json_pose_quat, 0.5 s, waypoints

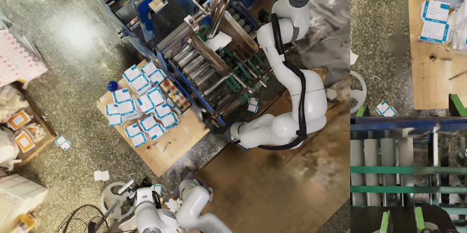R 414 -692 548, 12 -29 -95, -99 0 -12, 30. L 342 387 475, 46 1 -89, -3 -100 -3, 88. Camera 380 50 1466, 5 -6 -100, -74 -68 0
{"right": {"position": [0.414, -0.692, 0.548], "rotation": [0.062, 0.693, -0.704, 0.147], "gripper": 0.030}, "left": {"position": [0.342, 0.387, 0.475], "rotation": [0.012, -0.972, 0.018, -0.236], "gripper": 0.088}}

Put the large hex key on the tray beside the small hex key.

{"right": {"position": [0.435, -0.490, 0.550], "rotation": [0.070, 0.716, -0.680, 0.139]}}
